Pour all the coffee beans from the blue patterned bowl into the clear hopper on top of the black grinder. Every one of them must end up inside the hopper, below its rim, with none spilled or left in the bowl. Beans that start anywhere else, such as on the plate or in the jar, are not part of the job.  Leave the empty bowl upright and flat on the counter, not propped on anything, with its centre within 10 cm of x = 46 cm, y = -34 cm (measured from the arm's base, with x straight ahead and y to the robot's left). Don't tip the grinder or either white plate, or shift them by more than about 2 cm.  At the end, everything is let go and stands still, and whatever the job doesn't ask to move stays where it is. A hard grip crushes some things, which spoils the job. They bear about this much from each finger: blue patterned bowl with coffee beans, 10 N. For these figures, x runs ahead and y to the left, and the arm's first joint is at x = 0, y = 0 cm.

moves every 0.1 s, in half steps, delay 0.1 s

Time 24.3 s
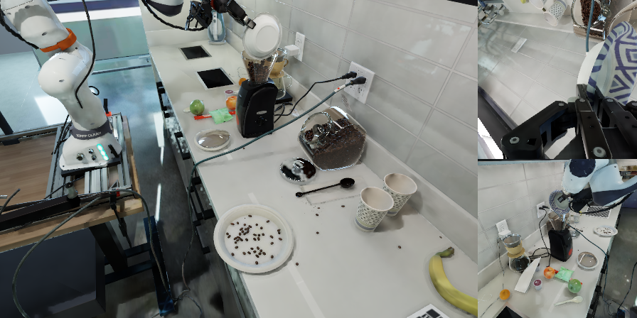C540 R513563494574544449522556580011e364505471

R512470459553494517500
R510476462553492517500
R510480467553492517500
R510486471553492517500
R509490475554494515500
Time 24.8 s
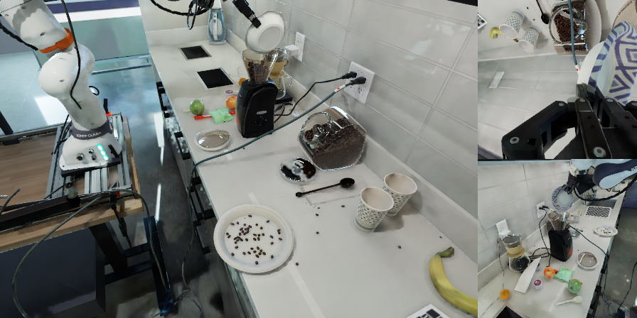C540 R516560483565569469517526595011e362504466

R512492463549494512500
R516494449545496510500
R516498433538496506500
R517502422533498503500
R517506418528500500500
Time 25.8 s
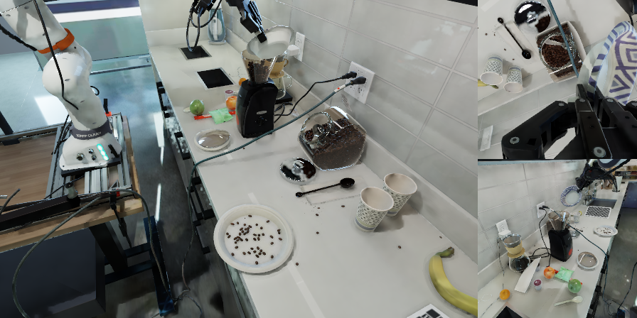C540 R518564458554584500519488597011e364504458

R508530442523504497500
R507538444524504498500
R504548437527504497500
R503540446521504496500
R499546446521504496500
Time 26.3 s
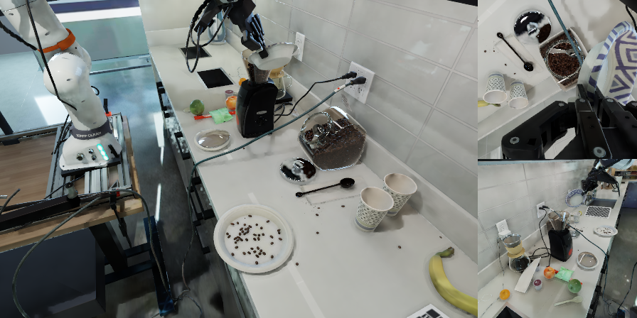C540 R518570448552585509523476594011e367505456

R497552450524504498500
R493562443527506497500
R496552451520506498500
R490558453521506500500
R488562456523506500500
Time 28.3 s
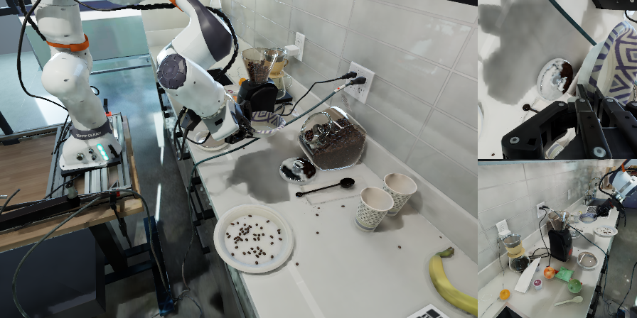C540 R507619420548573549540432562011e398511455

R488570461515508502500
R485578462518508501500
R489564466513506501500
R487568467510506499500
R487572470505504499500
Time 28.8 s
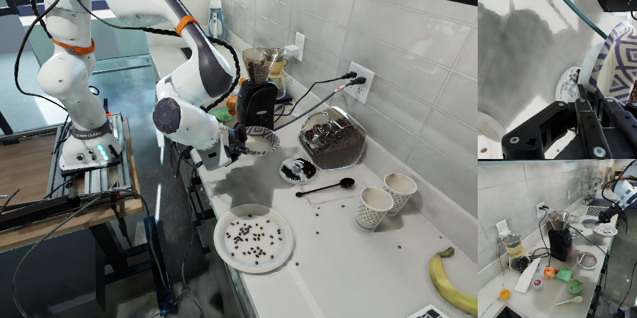C540 R503633416547569555544427553011e409517453

R484580472504504498500
R487562474
R487566474
R486570476500504496500
R483574477499504495500
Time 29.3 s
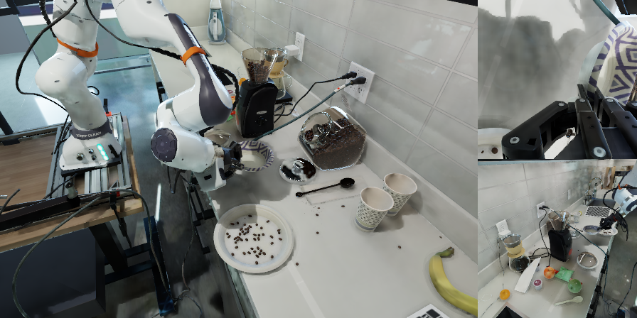C540 R500647414547568557545427551011e417524450

R488556477500504496500
R489550480
R493540480498504496500
R497536482498504496500
R498528483498504496500
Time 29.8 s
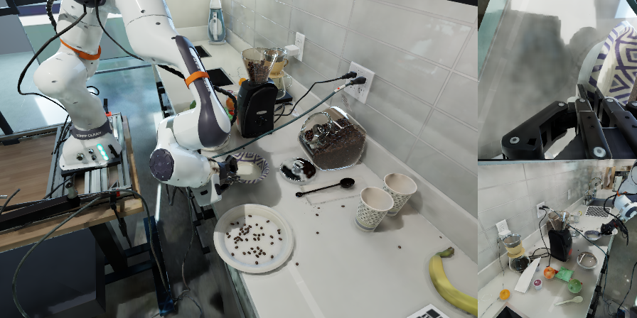C540 R497658413547567557545426551011e422529448

R498526483498504496500
R499522481499504495500
R499518481499506495500
R499516481498506496500
R501514482498504496500
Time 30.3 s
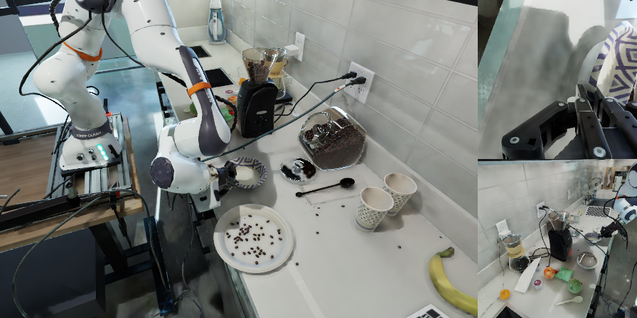C540 R496664413547567557544426551011e425532447

R501512482498504496500
R503514483498504496500
R503508483498504496500
R502504480498504496500
R502500480498506496500
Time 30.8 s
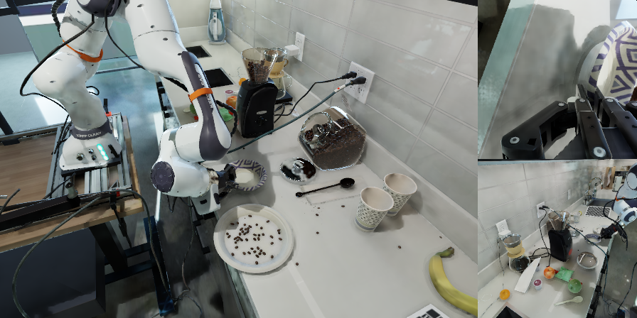C540 R495667413546567558544426551011e426534446

R502500480498506496500
R501500482498506496500
R501500482498504496500
R500500484
R500498488
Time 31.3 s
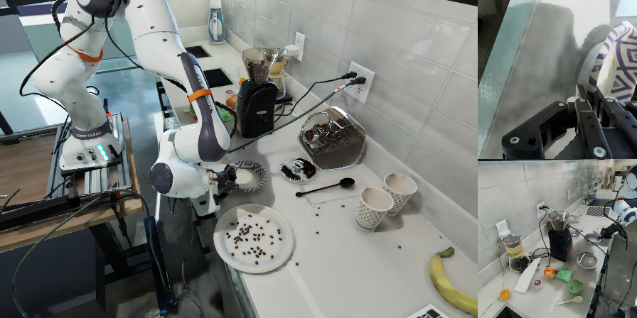C540 R496667412548567557544426550011e427534446

R500498493
hold
hold
hold
R502500501497500501516
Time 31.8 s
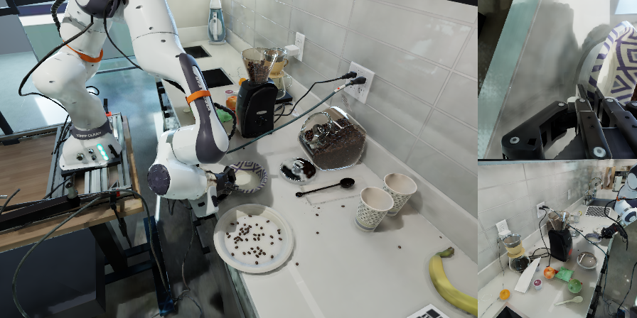C540 R496667411549567556544425550011e426534445

R500500500497500501516
R500500500497500501514
R499500502499500502505
hold
hold
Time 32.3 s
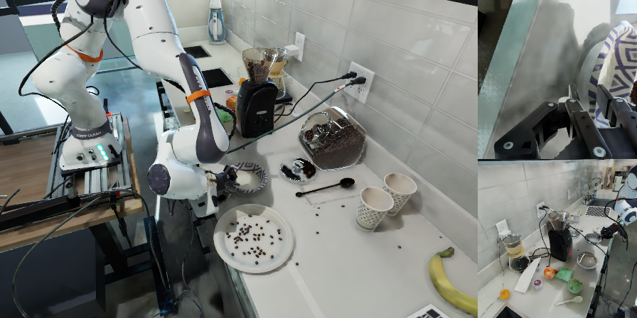C540 R496667411549567556544426551027e426534445

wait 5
R497496498
R494492494
R486482488
R480472479
R472456472500500500513
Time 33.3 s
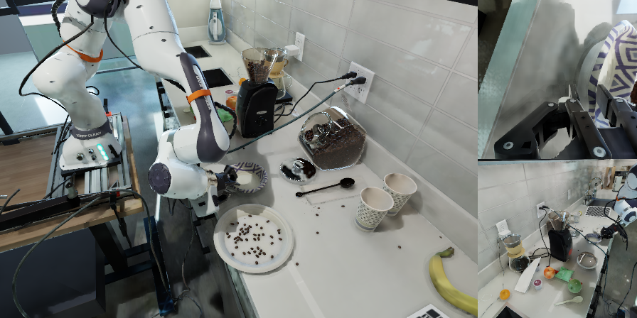C540 R496667410549567556544426551027e426534445

R464442470502500501513
R460418470503500499540
R454398471505500499540
R453380478507500500540
R454370483508498498540
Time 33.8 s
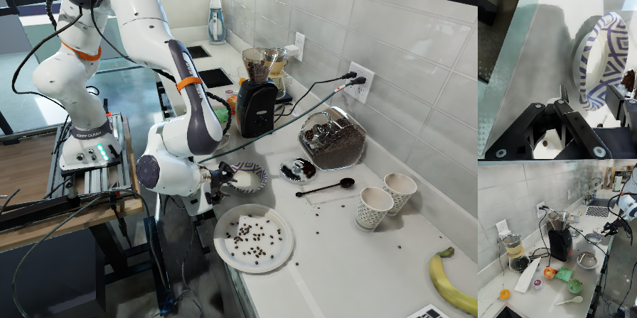C540 R493659403549569553545428553047e422530445

R462386494508498498532
R466406503508498498523
R471442514507498500515
R476470518509496501506
R479488520508496502500
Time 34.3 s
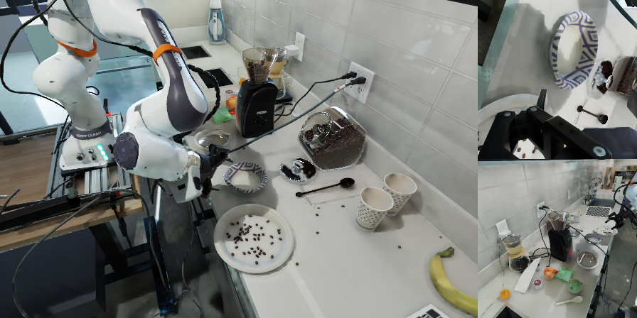C540 R489640398551568553544427552088e410520445

R481496517508496502500
R482498515505496503500
R485496514505496503500
R487494511
R492494507
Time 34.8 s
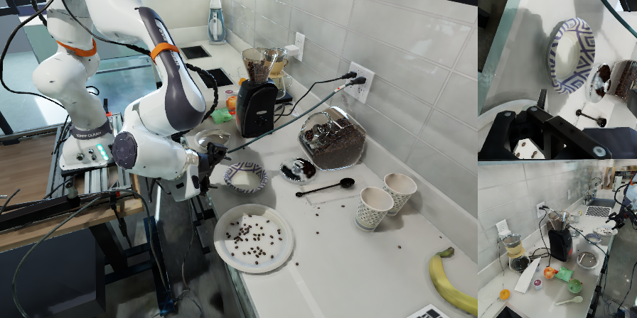C540 R487640400550568554544427551088e409519445

R495494504
R499496502
hold
hold
hold
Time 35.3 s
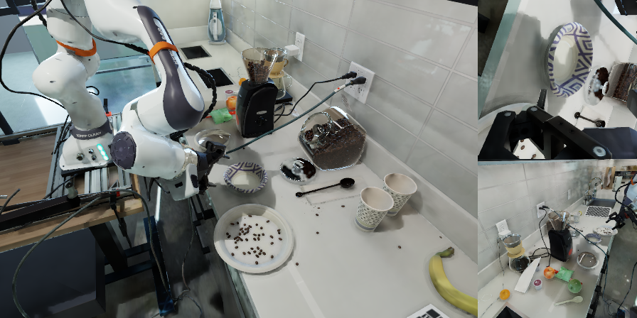C540 R486639400549567556544426551088e409519445

hold
hold
hold
hold
hold
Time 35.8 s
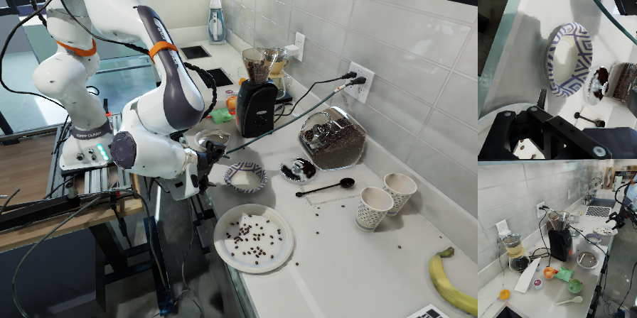C540 R486639401549567556544426551088e409519445

hold
hold
hold
hold
hold
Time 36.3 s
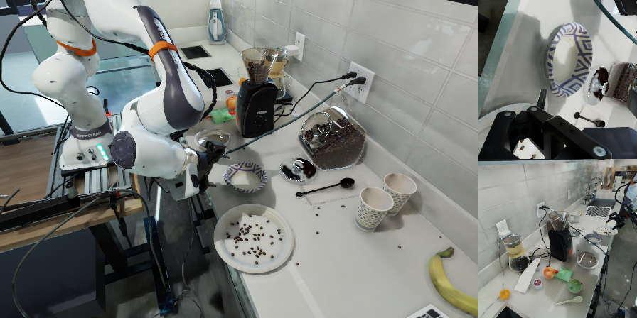C540 R486639401549567556544426551088e409519445

hold
hold
hold
hold
hold
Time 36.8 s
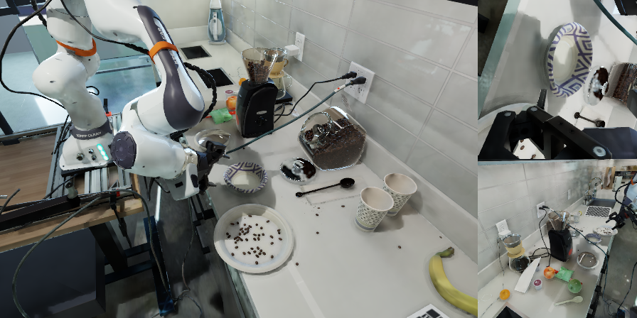C540 R486639401549567556544426551088e409519445

done
